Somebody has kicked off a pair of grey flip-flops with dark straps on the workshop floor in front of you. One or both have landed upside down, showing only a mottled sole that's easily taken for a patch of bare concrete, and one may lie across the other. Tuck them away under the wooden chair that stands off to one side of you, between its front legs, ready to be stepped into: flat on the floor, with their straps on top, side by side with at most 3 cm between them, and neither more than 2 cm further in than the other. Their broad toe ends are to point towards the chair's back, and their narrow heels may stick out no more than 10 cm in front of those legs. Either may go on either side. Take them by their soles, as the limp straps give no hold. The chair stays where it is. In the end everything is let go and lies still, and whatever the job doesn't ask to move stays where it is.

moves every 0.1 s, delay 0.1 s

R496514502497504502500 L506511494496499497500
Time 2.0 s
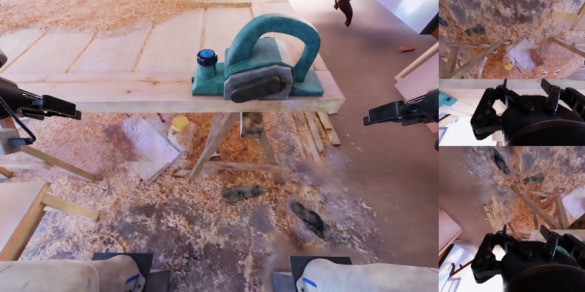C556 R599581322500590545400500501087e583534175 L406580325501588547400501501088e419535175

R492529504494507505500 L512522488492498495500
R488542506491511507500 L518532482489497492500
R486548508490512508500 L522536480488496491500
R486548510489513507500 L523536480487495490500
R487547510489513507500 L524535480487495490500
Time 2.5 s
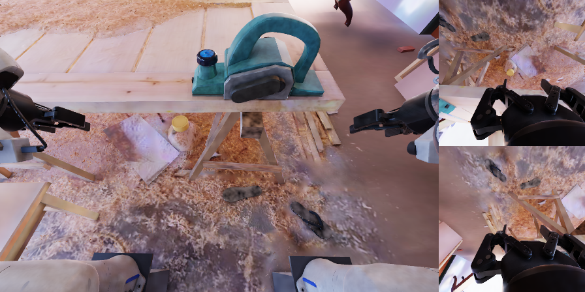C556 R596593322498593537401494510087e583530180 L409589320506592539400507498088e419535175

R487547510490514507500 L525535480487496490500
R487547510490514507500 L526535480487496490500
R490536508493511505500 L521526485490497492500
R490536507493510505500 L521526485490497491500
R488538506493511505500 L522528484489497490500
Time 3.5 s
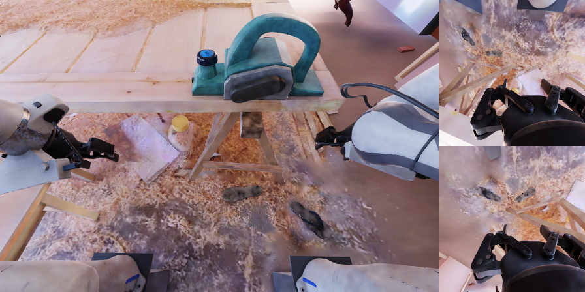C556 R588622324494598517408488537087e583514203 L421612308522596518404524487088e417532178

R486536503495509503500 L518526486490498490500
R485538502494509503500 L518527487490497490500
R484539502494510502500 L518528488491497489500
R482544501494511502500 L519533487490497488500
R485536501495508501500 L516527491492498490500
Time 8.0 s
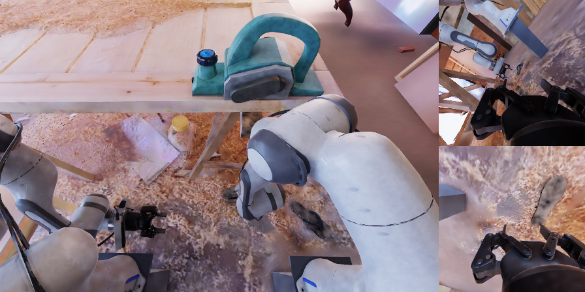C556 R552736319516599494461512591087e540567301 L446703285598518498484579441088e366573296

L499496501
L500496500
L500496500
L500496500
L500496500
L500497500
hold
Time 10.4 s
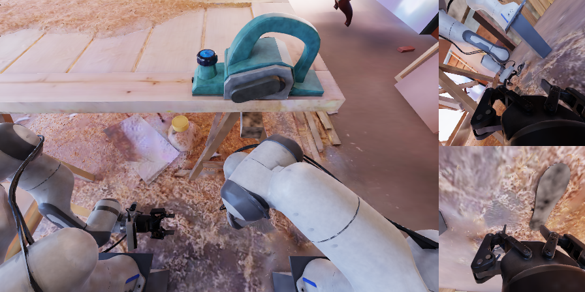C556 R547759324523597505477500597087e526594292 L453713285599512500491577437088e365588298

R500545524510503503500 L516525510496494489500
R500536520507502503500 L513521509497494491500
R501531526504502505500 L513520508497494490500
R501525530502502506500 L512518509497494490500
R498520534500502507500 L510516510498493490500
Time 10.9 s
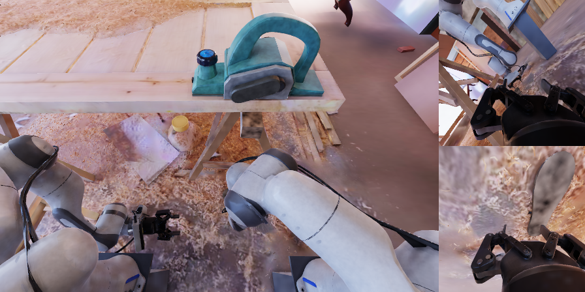C556 R548771329520597512481492598087e529607293 L458720285600505503499575433088e366600297

R498515532499501507500 L508514509498494491500
R498510527498499505500 L507512508498494492500
R497506521497498503500 L506509507499495492500
R496504516496498502500 L505507507499495493500e501525492
R495503512495497502500 L504506507499496493500e502522494
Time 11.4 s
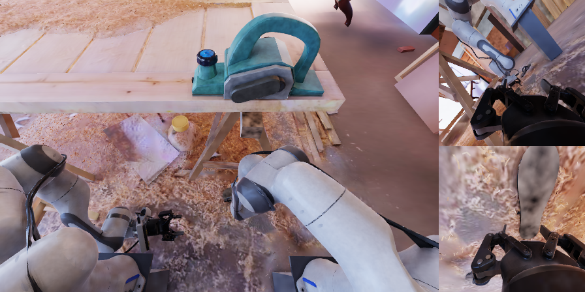C556 R549775339514598512487490599087e538611299 L460724286600499507506573431088e366608295

R495502510495497501500 L504506506499496494500
R497502510495497501500 L503507504499496494500
R498501510496497501500 L503507503499497495500
R498500510496497501500 L503507503499497495500
R499500506496497501500 L502505503499497495500
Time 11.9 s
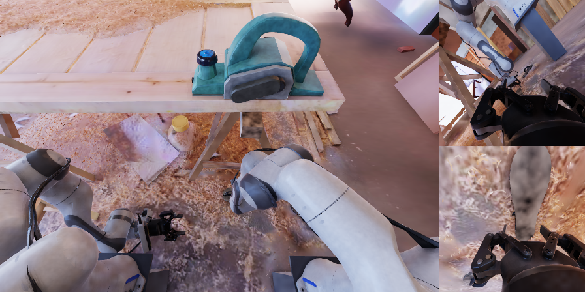C556 R548775344513599510488492599087e541611301 L461725287599496510510571431088e367612294

R499500503496497500500 L502504503500497496500
R498500501497497500500 L501503503500498496500e503511498
R497500499497496500500 L501502503500498497500e503510498
R497500499497496500500 L500502503500498497500
R498500499497496500500 L501503501
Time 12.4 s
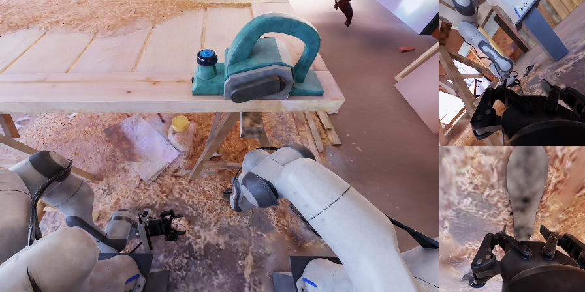C556 R548776345512599509488493599087e542611302 L461726288599494511512571431088e367614294

R498500500498497500500 L501502500
L501502500
hold
hold
hold
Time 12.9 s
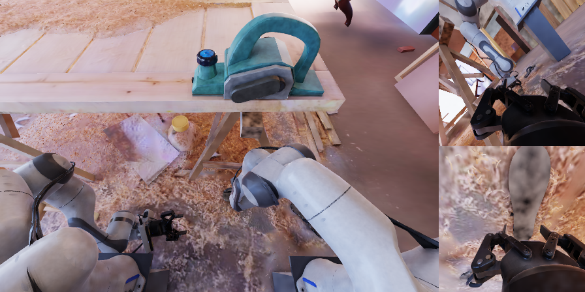C556 R548776345512599507485495599087e542611302 L462727288599492512515571431088e368616293

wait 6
R500506505
R500513509
R500517512
R501521510
R503524507
R504524504
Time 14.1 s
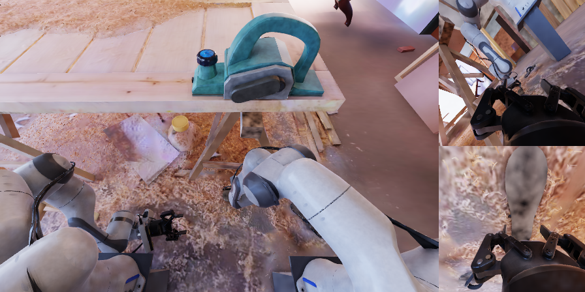C556 R546778347511599505486496599087e543613302 L462727288599492512515571431088e368616293

R504523503
R504521504
R503519505
R503518505
R503516504
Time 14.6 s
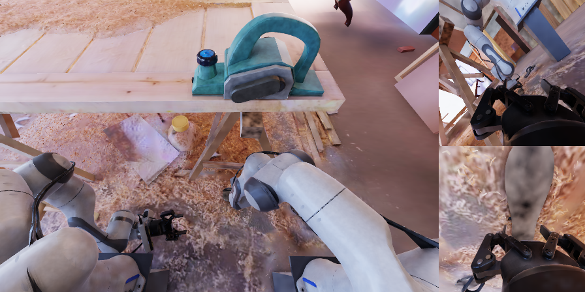C556 R547783347511599505485497599087e544618301 L462726288599492512514571431088e368616294

R503515504
R503512503
R503510503
R504509503
R504508503
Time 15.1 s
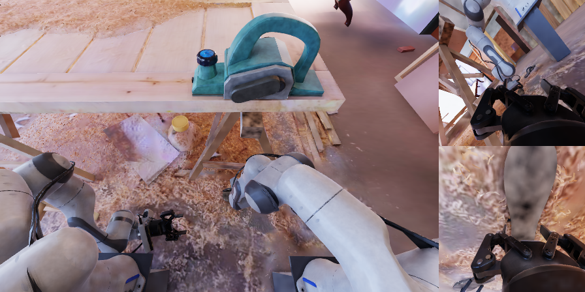C556 R546785347511599505485496599087e545621300 L462726288599492512514570431088e368616294

R504507502
R503507502
R502505501
R500503501
hold
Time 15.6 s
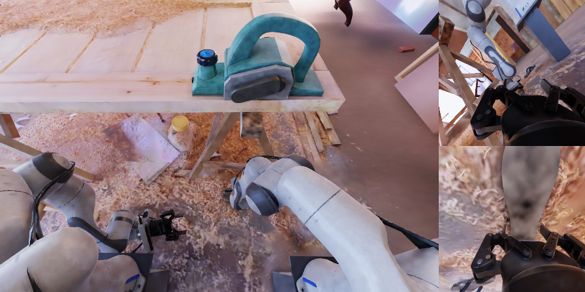C556 R548787348511599506485495599087e545623299 L462726288599492512514570431088e368616294

hold
R500500497
R502500497
R502499498
R502499500
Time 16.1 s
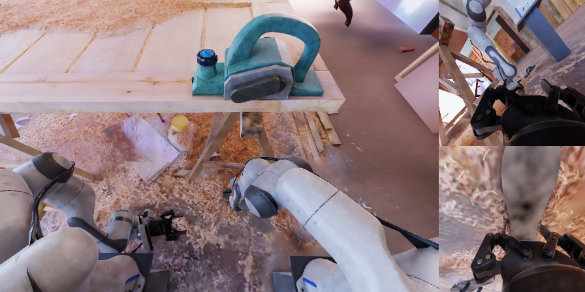C556 R547787348512599507485495599087e545624298 L462726288599492512514570431088e368616294

R500498501
R499497501
R499497501
R499497501
R498497501500501500460
R497498501500501500460
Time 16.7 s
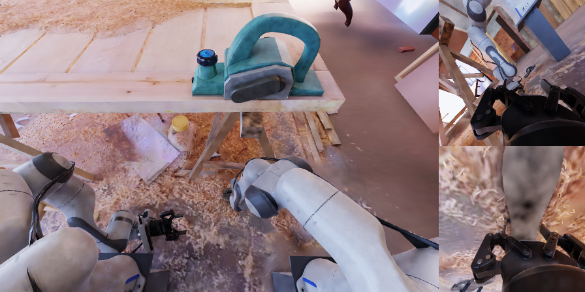C556 R548787347512599507485495599086e545624298 L462726288599492512514570431088e368616294

R497498500500501500460
R499500499500501500460
R500501498500500500460
R500501498500500500460
R497494490497504501490
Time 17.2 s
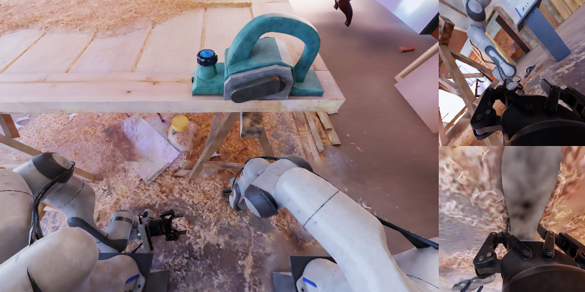C556 R547786348512599507486495599077e544623298 L462726288599492512514570431088e368616294

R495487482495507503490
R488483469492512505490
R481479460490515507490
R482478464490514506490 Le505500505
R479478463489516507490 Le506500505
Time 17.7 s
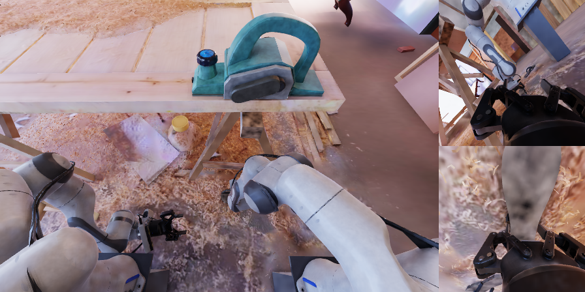C556 R544785341509600501496499600077e544619300 L462726288599492512514570431088e368616294

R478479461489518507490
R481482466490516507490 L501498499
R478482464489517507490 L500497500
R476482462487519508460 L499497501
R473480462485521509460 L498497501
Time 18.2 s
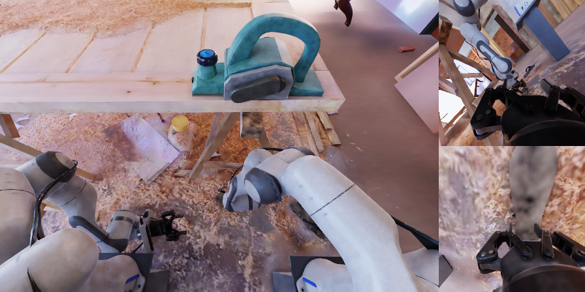C556 R537781328502599489514510598058e545613303 L462727288599493512513571431088e369615295

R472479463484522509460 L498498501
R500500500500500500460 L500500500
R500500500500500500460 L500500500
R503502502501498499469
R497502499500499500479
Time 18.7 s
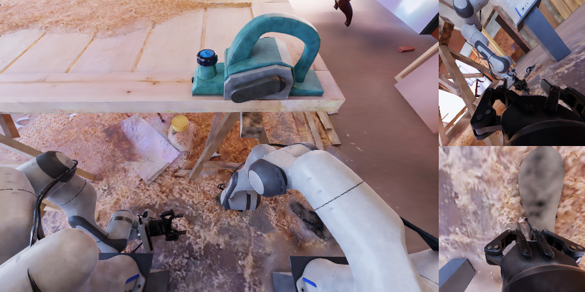C556 R532779321495598481527520594016e547610305 L462726288599492512514571431088e369615295

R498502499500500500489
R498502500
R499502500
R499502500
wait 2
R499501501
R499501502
